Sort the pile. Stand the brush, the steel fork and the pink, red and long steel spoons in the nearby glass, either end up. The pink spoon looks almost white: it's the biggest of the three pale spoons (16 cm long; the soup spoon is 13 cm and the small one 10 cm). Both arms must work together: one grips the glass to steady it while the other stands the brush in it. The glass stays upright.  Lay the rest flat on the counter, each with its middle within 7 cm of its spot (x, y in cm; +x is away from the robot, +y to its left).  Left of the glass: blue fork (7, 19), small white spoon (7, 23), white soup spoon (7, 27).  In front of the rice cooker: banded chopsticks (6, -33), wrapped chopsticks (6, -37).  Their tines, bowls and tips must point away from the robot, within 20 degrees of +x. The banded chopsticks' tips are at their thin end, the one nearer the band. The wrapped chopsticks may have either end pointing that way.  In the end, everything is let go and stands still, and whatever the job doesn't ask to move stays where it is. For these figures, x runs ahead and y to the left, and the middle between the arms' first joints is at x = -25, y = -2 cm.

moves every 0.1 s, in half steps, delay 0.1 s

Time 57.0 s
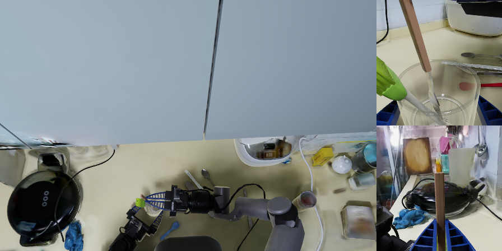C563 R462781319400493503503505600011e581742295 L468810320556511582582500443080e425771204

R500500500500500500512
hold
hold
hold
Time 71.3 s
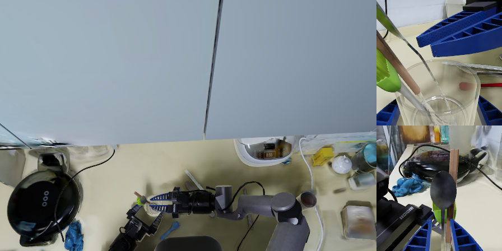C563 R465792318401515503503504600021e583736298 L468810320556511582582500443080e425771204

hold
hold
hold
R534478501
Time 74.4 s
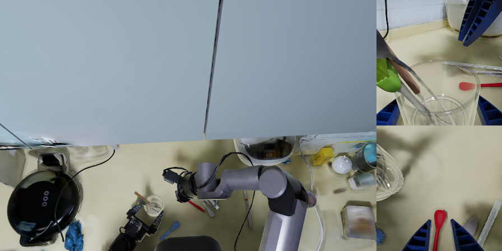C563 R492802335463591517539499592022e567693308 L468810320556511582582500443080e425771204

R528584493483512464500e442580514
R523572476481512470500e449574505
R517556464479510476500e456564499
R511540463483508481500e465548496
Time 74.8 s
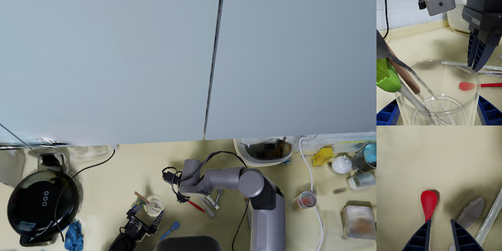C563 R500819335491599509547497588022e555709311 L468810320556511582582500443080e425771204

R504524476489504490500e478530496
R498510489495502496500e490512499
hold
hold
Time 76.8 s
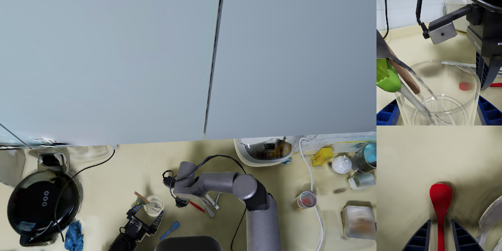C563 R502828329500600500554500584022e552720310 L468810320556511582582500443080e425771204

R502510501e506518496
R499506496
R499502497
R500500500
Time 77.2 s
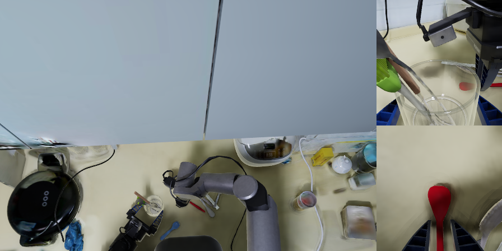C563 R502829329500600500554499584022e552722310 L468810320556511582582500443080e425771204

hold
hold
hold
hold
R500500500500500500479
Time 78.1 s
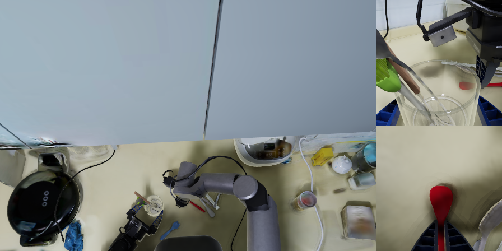C563 R502829329500600500554500584007e552721310 L468810320556511582582500443080e425771204

R500500500500500500495
R500470500
R500440500
R477428500507496515495
R457432491511492529495
R453434483509488535495
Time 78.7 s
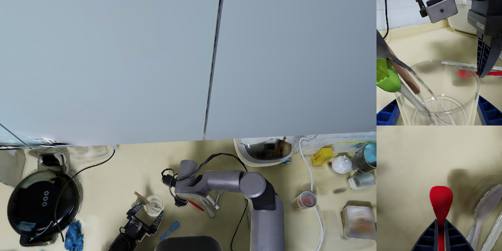C563 R499818328493600503553501585007e557715311 L468810320556511582582500443080e425771204

R454434486509488535495
R456438487511490534495
R456440487511490534495
R457442483509490535495
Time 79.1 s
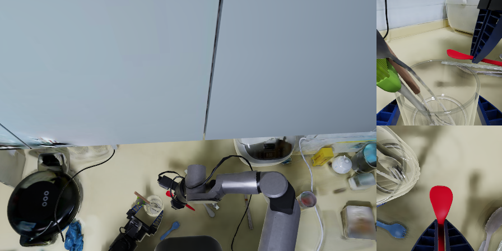C563 R489805325468594508544507589007e569710309 L468810320556511582582500443080e425771204

R459442485509490535495
R461444484509490535495
R463446485509490535495
R465450485510490533495
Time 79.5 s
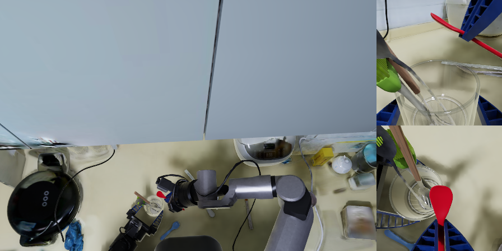C563 R481795323447584511536510593007e578709306 L468810320556511582582500443080e425771204

R464450487510490533495
R467452486509490535495
R470456487509490535495
R472460488508490532495
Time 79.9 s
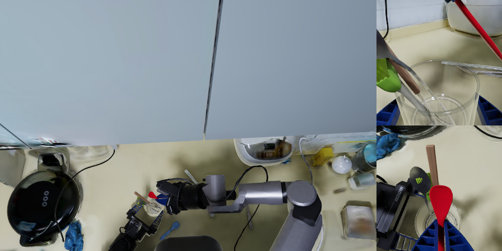C563 R472783320425565511524511596007e587712302 L468810320556511582582500443080e425771204

R474462491508490532495
R479468493510490533495
R485478495508492532495
R494492498508492532495
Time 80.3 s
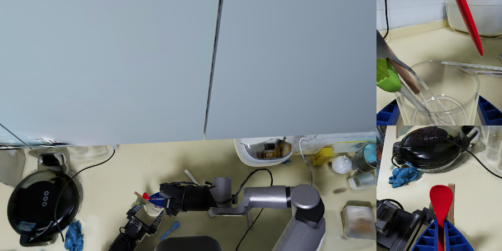C563 R466774317410542508513509599007e590715300 L468810320556511582582500443080e425771204

R502502501510490531495
R504508499511490529495
R503506499508490531495
R503508499502494518495
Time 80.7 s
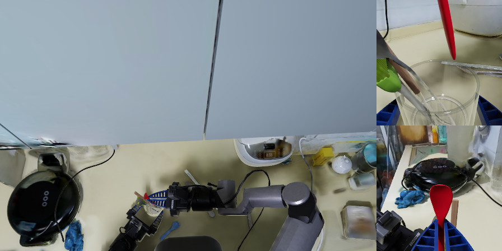C563 R465772317402518504504504600007e587716302 L468810320556511582582500443080e425771204

R504512499e502518494
Re506510494
hold
hold
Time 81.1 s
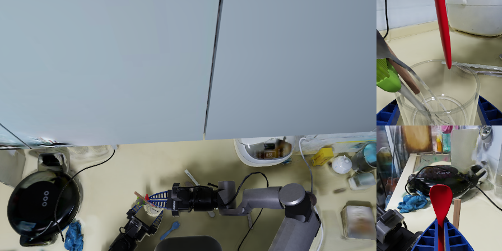C563 R465773317401514502502504600007e586720301 L468810320556511582582500443080e425771204

hold
R501510503
R499522502
R499530497
R499532496
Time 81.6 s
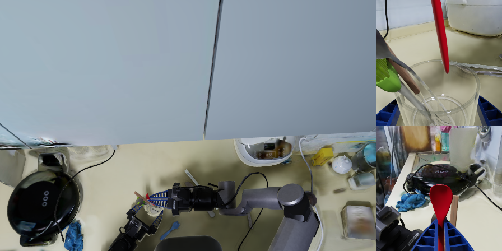C563 R465776318401513502503503600007e586722301 L468810320556511582582500443080e425771204

R501532496e498530493
R499532496e499532491
R499530502
R498528499
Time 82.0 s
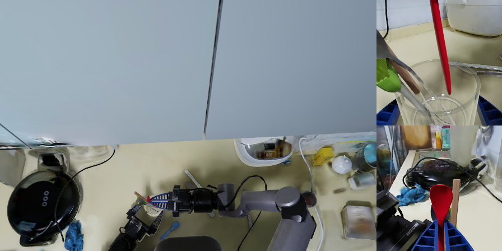C563 R466782317401514502503503600007e585727300 L468810320556511582582500443080e425771204

R499518497
R499518496
R499520497
R499524496
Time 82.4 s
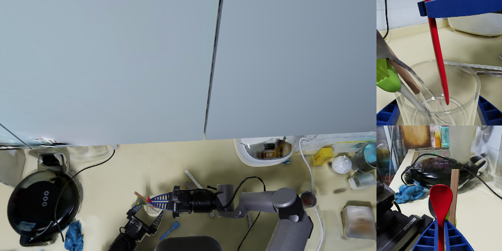C563 R465786318401513502503504600007e583730300 L468810320556511582582500443080e425771204

R499520496e499522491
R499518496e501522490
R499516502
R498514499
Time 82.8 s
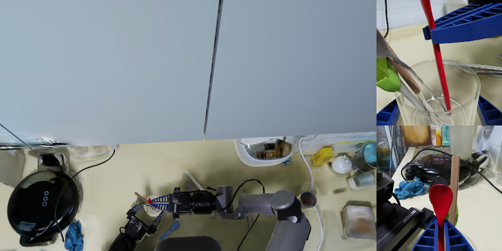C563 R466790317401514502503503600007e583733299 L468810320556511582582500443080e425771204

R499512497
R499512496
R499512496
R499510497
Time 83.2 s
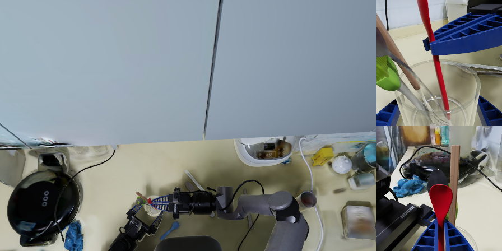C563 R466793318401514503503504600007e582735299 L468810320556511582582500443080e425771204

R499508497
R499508496
R499510496
R499510496
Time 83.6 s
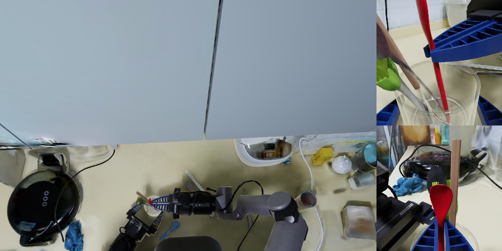C563 R466794318401514503503504600007e581736298 L468810320556511582582500443080e425771204

R499508496e503512492
R499508496e503514492
R499506502
R497508501
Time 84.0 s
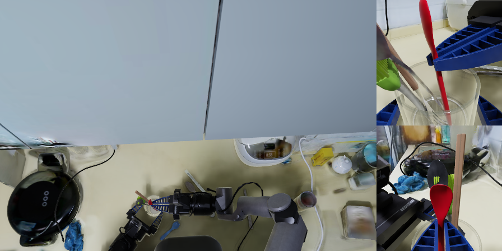C563 R466796317401514502503504600007e581738297 L468810320556511582582500443080e425771204

R498506499
R499508497
R499506496
R499502496
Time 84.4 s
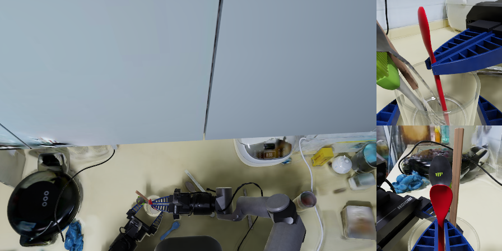C563 R466797318401514503503503600007e580739297 L468810320556511582582500443080e425771204

R499500496
R499500496
hold
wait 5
R498500499500500500517
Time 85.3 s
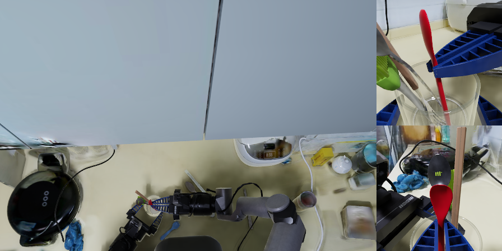C563 R466798317401514502503504600007e580739297 L468810320556511582582500443080e425771204

R500500500500500500517
R500500500500500500512
hold
hold
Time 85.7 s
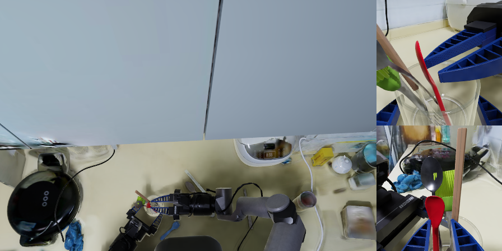C563 R466797317401514502503504600022e580739297 L468810320556511582582500443080e425771204

hold
hold
R533478503
R566456504
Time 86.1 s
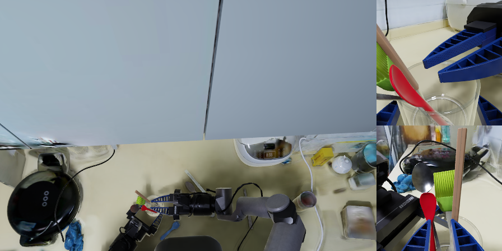C563 R467797317401513502502504600022e582738297 L468810320556511582582500443080e425771204

R556464509496506486500
R530482504492512474500
R517482500489512471500
R518480502489510471500
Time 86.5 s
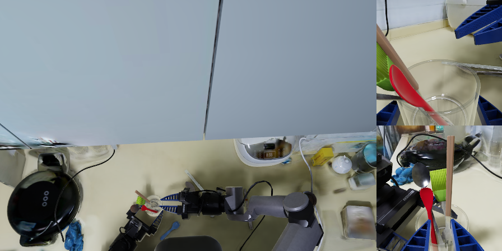C563 R476792318404527507509508599022e591727296 L468810320556511582582500443080e425771204

R516478503491510471500
R516482503491512471500
R514482503491512471500
R512484502491510471500
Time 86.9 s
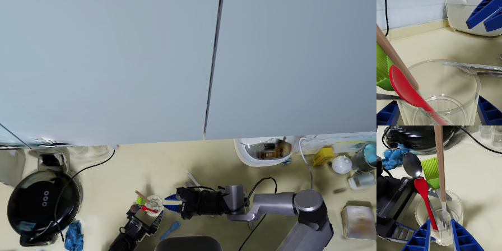C563 R480790318412546511518512597022e595717296 L468810320556511582582500443080e425771204

R509482503491510471500
R511486504492512469500
R511488504492512469500
R506486502491510471500
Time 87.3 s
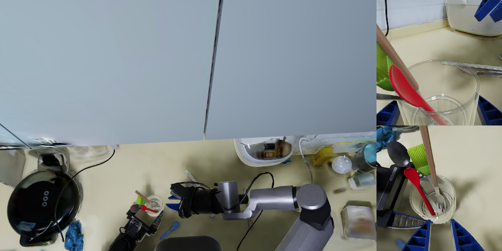C563 R484789318428568514532515593022e592707299 L468810320556511582582500443080e425771204

R499488502495504483500
R496494501
hold
hold
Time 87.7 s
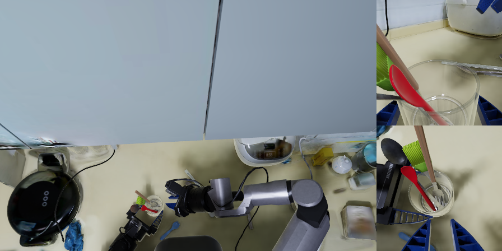C563 R484787318435575514536515592022e588702302 L468810320556511582582500443080e425771204

hold
R505508510501502498500e497502501
R515528531500506489500e489508507
R530552553499512478500e476516515
R541570570498516470500e463524521
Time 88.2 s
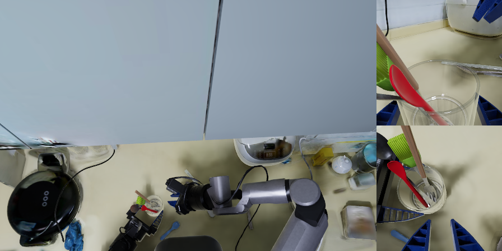C563 R486791323440579516540512591022e586703303 L468810320556511582582500443080e425771204

R553582574494518464500e452528523
R560584570491520461500e445532525
R565582557487520457500e439536523
R564576535482518460500e436538518
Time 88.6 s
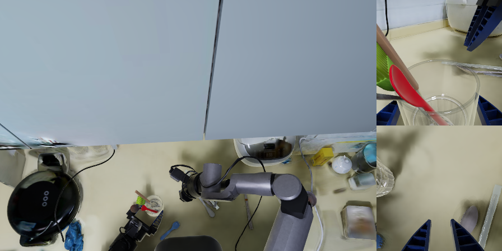C563 R499808337467593517554504584022e576709307 L468810320556511582582500443080e425771204

R555562517481516464500e440536515
R547548504482514468500e444532510
R534534493481512474500e451528506
R525522490485508482500e463520504
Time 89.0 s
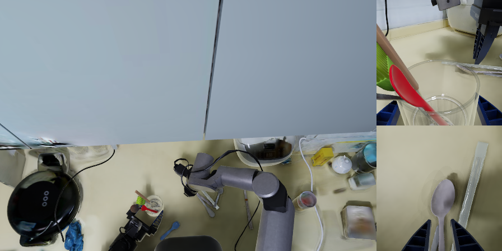C563 R510820339494600506563500578022e564715310 L468810320556511582582500443080e425771204

R512512491491504490500e478512501
R503506497e491506501
hold
hold
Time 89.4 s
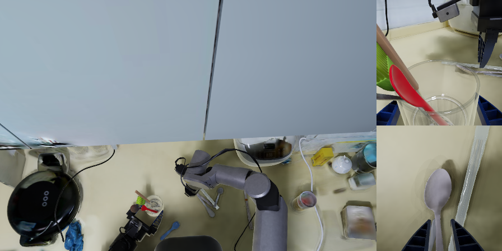C563 R513822338500600501565499576022e560718310 L468810320556511582582500443080e425771204

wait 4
R501502498
R501506498500498500500
R501508498500496500500
R498508499
R500508500500496500500
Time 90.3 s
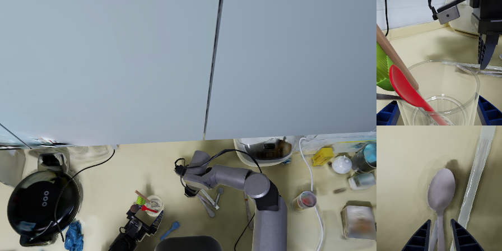C563 R512823338500600500564500577022e559719310 L468810320556511582582500443080e425771204

R500508500
R502508501500496500500
R502510501500494500500
R502508501
